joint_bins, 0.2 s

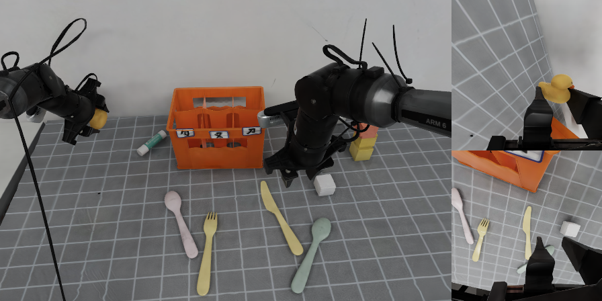R joints 31 116 -90 -3 60 15, 375 -84 84, 11 5 -99, 30 -95 -1, 41. L joints 7 131 -101 -13 35 -53, 565 341 72, 54 -9 -84, 76 -38 53, 42. Camera 11 31 568, 67 3 -74, -1 -100 -4

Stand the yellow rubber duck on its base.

140 134 125 129 138 133 88 124 124 152 150 85 152 98
